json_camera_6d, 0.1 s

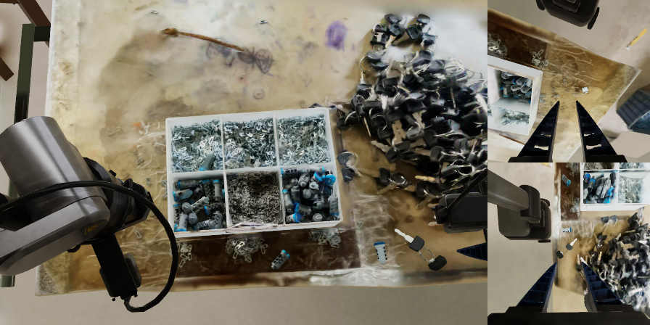R 304 94 709, -26 32 91, -9 -95 30, 49. L -187 84 767, 1 25 97, -92 37 -8, 31. Camera 830, 0 -30 -95
{"right": {"position": [0.304, 0.094, 0.709], "rotation": [-0.962, 0.002, -0.272, -0.088, -0.949, 0.303], "gripper": 0.049}, "left": {"position": [-0.187, 0.084, 0.767], "rotation": [0.384, 0.893, -0.234, -0.923, 0.375, -0.084], "gripper": 0.031}}

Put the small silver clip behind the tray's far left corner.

{"right": {"position": [0.304, 0.094, 0.709], "rotation": [-0.962, 0.002, -0.273, -0.088, -0.949, 0.303], "gripper": 0.050}, "left": {"position": [-0.203, 0.090, 0.768], "rotation": [0.519, 0.823, -0.231, -0.855, 0.501, -0.137], "gripper": 0.031}}
